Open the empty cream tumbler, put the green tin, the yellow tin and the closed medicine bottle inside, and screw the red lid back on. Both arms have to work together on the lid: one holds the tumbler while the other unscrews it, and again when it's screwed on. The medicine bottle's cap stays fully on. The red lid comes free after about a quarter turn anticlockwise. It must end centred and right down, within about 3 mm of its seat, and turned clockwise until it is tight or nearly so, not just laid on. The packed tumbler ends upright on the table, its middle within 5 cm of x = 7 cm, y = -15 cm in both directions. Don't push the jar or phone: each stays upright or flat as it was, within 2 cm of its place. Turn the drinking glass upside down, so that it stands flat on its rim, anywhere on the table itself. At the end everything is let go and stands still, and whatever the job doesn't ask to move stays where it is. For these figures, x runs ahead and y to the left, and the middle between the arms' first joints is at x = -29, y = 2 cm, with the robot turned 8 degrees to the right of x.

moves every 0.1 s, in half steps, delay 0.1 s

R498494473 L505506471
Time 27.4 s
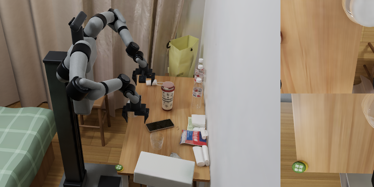C534 R493780592501600500600499491089e435693542 L504780683502600502400502509089e455693741

R495486445 L515506441
R495480426 L515510422
R495480426 L512510420
R493480427e452448509 L515512422e559528449
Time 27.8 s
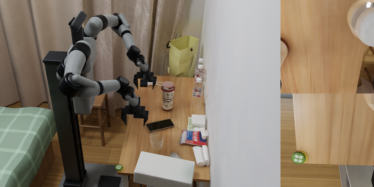C534 R492778585501600500600499492089e428687541 L506781674503600502400502508089e463698737

R492480429e456452512 L515510422e554524447
R500476429 L522504424497504499500
R503476430 L521502422
R494480428 L518504425
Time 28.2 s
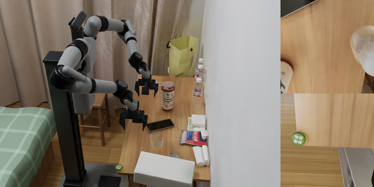C534 R491774571501600500600499492089e419679543 L508785660501600502400501509089e474705727

R495486458 L519504421
R499492484 L519506421
L517506421
R501498504 L517506421
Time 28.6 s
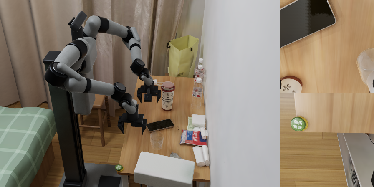C534 R490772561501600499600499490089e414676544 L512788645501600503400501509089e482711713

R501498502 L517506421496502501500
R501496502 L517504421
L515504422
L514506420
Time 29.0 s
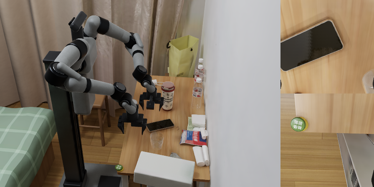C534 R490772562501600499600499491089e414676544 L515790631501600502400501510089e487715700

L515506422e512500427
L515506422e510498425
L520502420
L516500419496502499500
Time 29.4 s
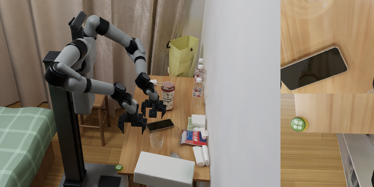C534 R490772562501600499600499491089e414676544 L518793617500600502400500509089e489717685

L511504423
L509506430
L506506441
L505502450
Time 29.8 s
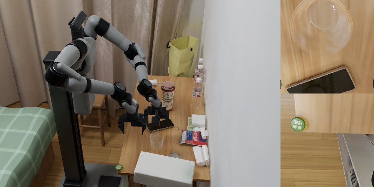C534 R490772562501600499600499491089e414676544 L521795605501600502400501509089e488718673

L504500465
L501506479
Re502494508 L500512487
Re502492508 L500516494
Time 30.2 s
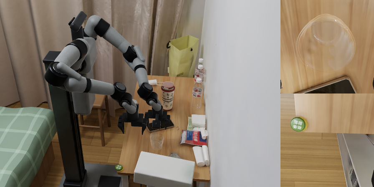C534 R490772562501600500600499491089e414676544 L521797599501600501400500509089e487718667

R508498499 L502512493
R507498502 L504508492e499496492
R494508500 L504508492e499496492
R494506500 L504504492
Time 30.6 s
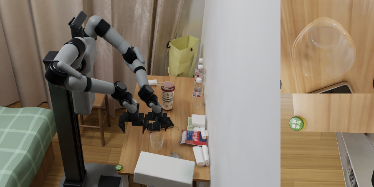C534 R491771561502600499600498491089e415675544 L521800599500600501400499509089e486719666

L504504492
L504506492
L503504495
L503500497
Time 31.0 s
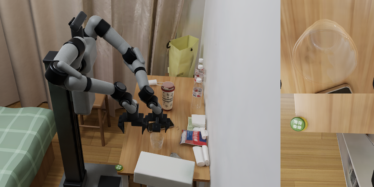C534 R490772562501600499600499491089e415675545 L521801598500600501400499509089e486720665

L503498495
L503498495
L503498495
hold
hold
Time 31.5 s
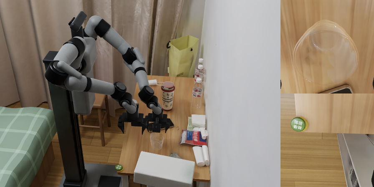C534 R490772562501600499600499491089e415675545 L521801598500600500400500509089e486720665

hold
L502508499
L503516503
L499530504
L501538504
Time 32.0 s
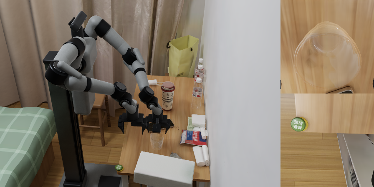C534 R490772562501600499600499491089e415675545 L522803598501600500400501510089e486721664

L498542501
L496540499
L495540497
L497540499
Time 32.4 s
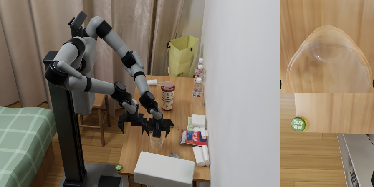C534 R490772562501600499600499491089e415675545 L522811598501600500400501510089e484725663

L498526501501500502460
L496508499501500502460
L499498496499500503460
L499498498499500503460
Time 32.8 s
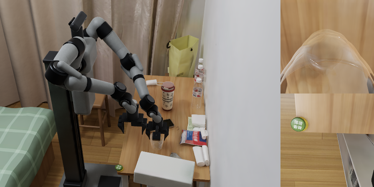C534 R490772562501600499600499491089e415675545 L522815599500600501400500510078e483727661

L499498498500500500460
R504506511516500499500 L498476501490500501490
R510510524533500498500 L497452499480500502490
R514512523537502497500 L502452512471498501490
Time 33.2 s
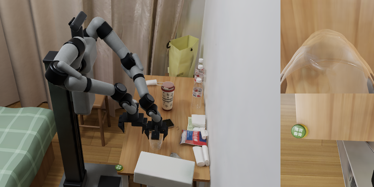C534 R491773565501600508600499492089e415675544 L520813597498600495401499511078e484727665

R513514521537502497500 L507468529469496502490
R511516522539502496500 L498486539468496504490
R511514522537502499500 L490492535466498505490
R510514524537500499500 L486488530464498505490
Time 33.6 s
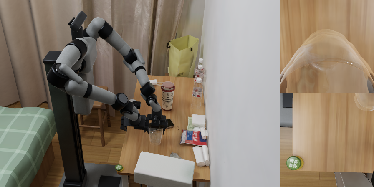C534 R493775570504593535600499491089e417678543 L519805599497596471401500511078e485731684

R511514528539500496500 L488486529464498505490
R512516530539500498500 L490484526464498505490
R511516528537500499500 L488486527464498505490
R512516530539500498500 L488486527464498505490
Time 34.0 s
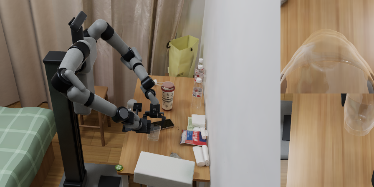C534 R496777575508580560599498490089e422683542 L517801603494584447401500511078e479737702

R508516531539498498500 L485484526464498505490
R507518529538498500500 L487484525466498505490
R508516531540498500500 L485482524464500505490
R508516531539498498500 L486482521464500505490
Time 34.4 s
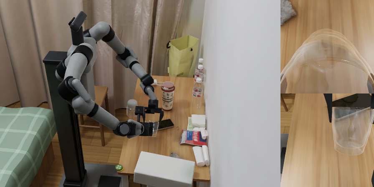C534 R499779581510560580599498489089e428693540 L514797606492567427401500511078e471741714

R506518532539498498500 L484480522464498505490
R506518532540498500500 L480480521464500505490
R508516531540498500500 L480478521462500506490
R506516532539498498500 L482480523462500506490
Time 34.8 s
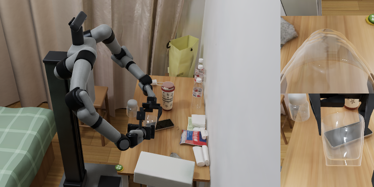C534 R502781586511535593599499489089e433706540 L512793610491545411401500510078e463745721

R506516532539498498500 L484482522464500505490
R506518532539498498500 L481482521464500505490
R507516534541498497500 L481480521462500506490
R504512545525498498500 L483480520462502506490
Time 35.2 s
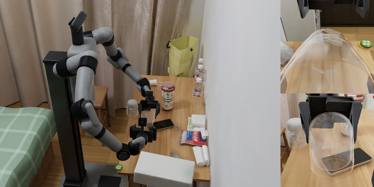C534 R505783591511507599599500489089e436721543 L509788614490520402400500510078e456749724

R499508555509498501500 L486480521464500505490
R503498554 L491486511478500503490
R505494542 L494492502492500502490
R503496537 L501488496
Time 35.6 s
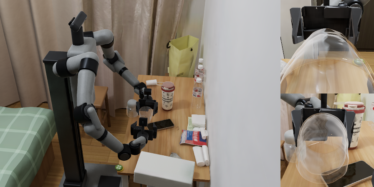C534 R506785600512500599599501488089e438728545 L506787617490502401401498510078e451754724

R499498523 L501488497
R500498519 L502492499
R500498521 L502492499
R499498523 L502492499
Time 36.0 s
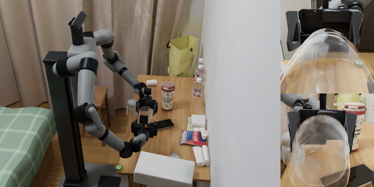C534 R506785604512500599599501488089e439728546 L506786617490501401401498510078e451754724

R498498520 L502494499
R499498515
R499498515
R499498517
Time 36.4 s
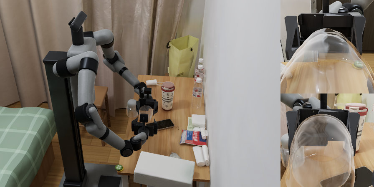C534 R506785607512500599599501488089e439728546 L506785617490501401401499510078e451754724

R499498517
R498498513
R499498509500498500460
R497498505500498500460
